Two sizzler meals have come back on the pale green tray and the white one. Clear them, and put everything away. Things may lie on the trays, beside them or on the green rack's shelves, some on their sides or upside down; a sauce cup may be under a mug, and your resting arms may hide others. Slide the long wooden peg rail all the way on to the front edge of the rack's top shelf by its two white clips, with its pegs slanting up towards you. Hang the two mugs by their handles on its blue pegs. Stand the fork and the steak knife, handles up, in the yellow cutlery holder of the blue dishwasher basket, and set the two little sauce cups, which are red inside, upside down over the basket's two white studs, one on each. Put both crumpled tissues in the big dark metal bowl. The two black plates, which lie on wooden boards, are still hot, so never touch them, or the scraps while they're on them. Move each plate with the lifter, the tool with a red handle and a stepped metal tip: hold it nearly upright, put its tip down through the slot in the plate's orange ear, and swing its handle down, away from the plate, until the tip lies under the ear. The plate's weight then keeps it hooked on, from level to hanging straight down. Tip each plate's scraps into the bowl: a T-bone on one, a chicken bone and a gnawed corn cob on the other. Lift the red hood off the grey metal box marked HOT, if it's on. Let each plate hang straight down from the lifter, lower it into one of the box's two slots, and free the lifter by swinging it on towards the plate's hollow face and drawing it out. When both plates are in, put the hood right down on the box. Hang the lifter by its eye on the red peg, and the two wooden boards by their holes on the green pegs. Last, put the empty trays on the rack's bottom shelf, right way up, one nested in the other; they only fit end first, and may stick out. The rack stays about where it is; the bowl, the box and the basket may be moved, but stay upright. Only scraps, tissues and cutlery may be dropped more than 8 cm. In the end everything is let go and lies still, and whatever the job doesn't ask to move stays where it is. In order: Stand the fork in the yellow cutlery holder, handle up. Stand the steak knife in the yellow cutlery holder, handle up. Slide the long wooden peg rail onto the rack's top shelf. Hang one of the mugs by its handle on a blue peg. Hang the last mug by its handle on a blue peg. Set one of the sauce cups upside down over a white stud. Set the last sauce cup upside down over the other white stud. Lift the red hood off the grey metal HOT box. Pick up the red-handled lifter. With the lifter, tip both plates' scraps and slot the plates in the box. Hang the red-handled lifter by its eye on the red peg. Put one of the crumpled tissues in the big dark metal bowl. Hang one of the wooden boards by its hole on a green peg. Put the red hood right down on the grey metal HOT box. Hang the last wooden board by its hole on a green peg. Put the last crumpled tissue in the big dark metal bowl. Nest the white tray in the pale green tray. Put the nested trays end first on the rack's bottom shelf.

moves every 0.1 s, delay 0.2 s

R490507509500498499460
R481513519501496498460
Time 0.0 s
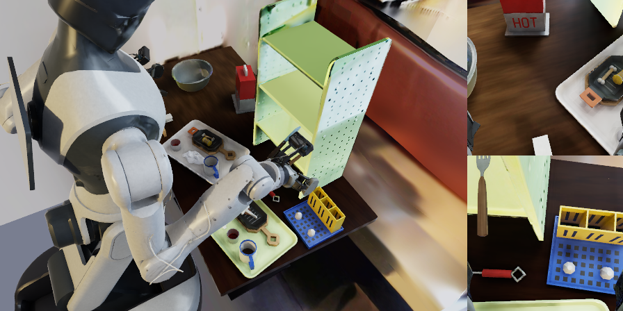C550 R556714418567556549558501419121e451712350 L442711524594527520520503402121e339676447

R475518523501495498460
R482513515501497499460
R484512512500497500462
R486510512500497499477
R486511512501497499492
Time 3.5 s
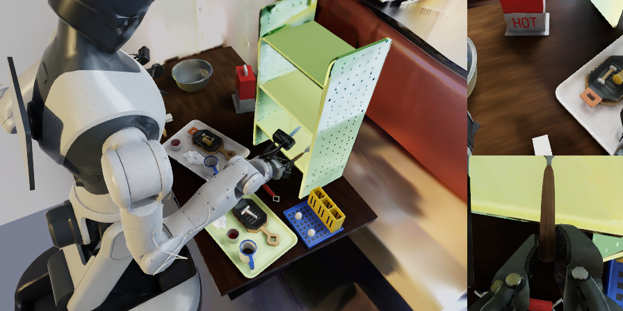C550 R550732441565551557566499425013e447713356 L442711524594527520520503402121e339676447

R481482480
R486490484
R490493488
R493494491
R495496493
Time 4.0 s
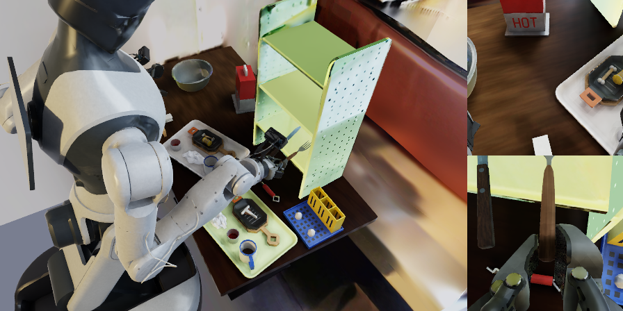C550 R542724435565550557567499425013e442711351 L442711524594527520520503402121e339676447

R496496493
R496496493
R496496494
R495497494
R497497495
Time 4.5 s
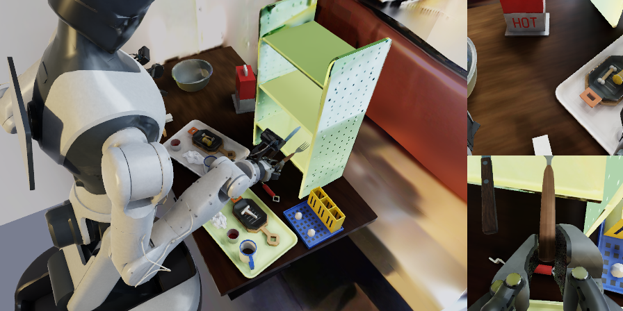C550 R539722432565550557566500425013e439710348 L442711524594527520520503402121e339676447

R499498497
hold
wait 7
R494496487496495498490
R487492475492489496490
R493494471490486494490
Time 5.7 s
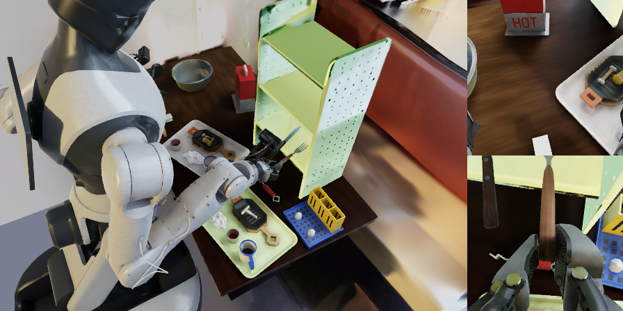C550 R537721430564550558568499426013e438709345 L442711524594527520520503402121e339676447

R499499475490485494490
R503502478489485493490
R505501480490485492490
R506502481490486493490
R507504480489486493490
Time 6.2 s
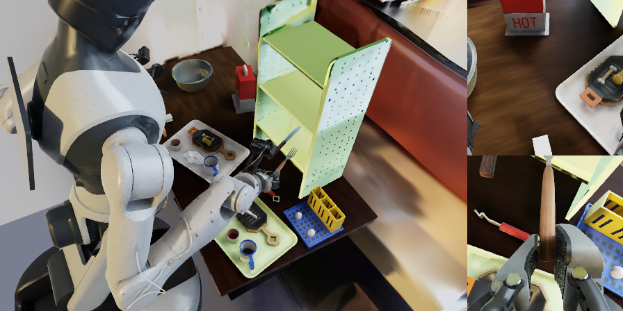C550 R535719419553554565583480449013e442704329 L442711524594527520520503402121e339676447

R507502482489486493490
R508501481489486493490
R510499482489486492490
R511499482488487492490
R512497483488487492490
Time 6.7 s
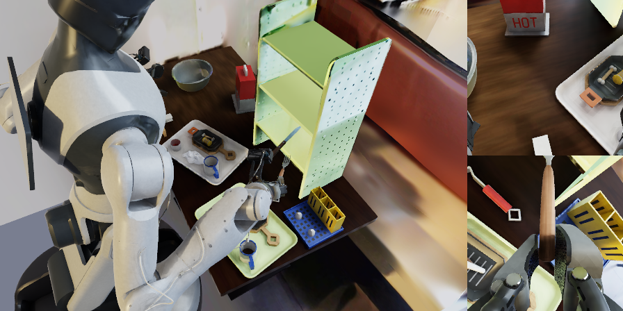C550 R537720410542561567590463478013e452697317 L442711524594527520520503402121e339676447

R513495484488487492490e533467473
R516494484488487492490e537460471
R515495482486486493490
R516494482486487493490
R519490485487488492490e533458485
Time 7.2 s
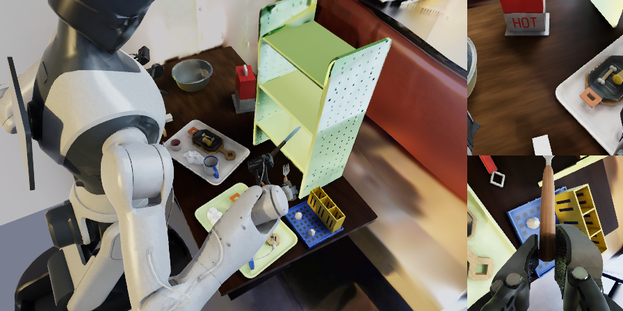C550 R542718403534570563586450509013e466683306 L442711524594527520520503402121e339676447

R520488486487488493490e536449486
R520490484484488493490
R521489485484488494490
R522486488485488494490e537417501
R524485489485488493490e540383513
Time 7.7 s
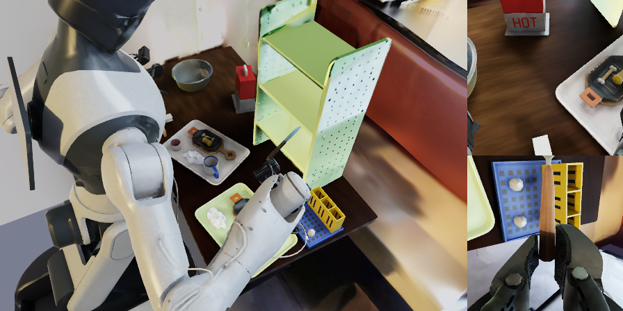C550 R549714396529580552574447540013e482662302 L442711524594527520520503402121e339676447

R519491490481486493490
R519492488481488493490
R520490496484488493490
R518491500485488493490e517456533
R518491502485488493490e515459536
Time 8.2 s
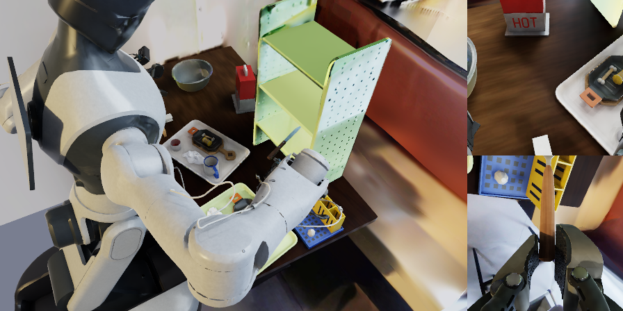C550 R559707392529588537557453568012e497624310 L442711524594527520520503402121e339676447

R518491504485488493490
R517491508485488493490
R516492511485488492490
R515492514486489492490e509473544
R514493516486489493490e507474548
